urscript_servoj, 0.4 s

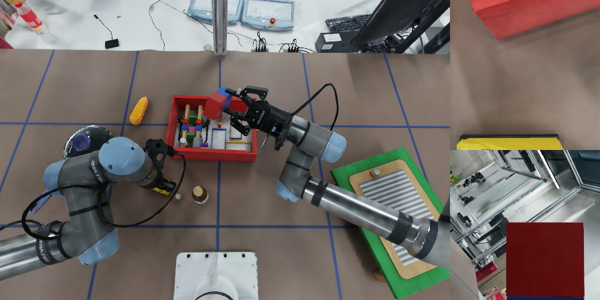R joints 33 -55 71 28 87 -34, 517 -30 305, 42 90 9, 50 -31 81, 50. L joints -25 -113 -110 -91 -107 -52, 334 188 71, -1 0 -100, -35 -94 0, 63. Camera 188 -20 788, 36 -1 -93, 0 -100 1
servoj([0.5695, -0.9572, 1.2360, 0.4821, 1.5267, -0.5871]) # right
rq_move(110) # right
servoj([-0.4336, -1.9687, -1.9154, -1.5890, -1.8708, -0.9034]) # left
rq_move(72) # left

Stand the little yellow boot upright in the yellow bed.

rq_move(225) # right
servoj([-0.4286, -1.9682, -1.8983, -1.6085, -1.8659, -0.9093]) # left
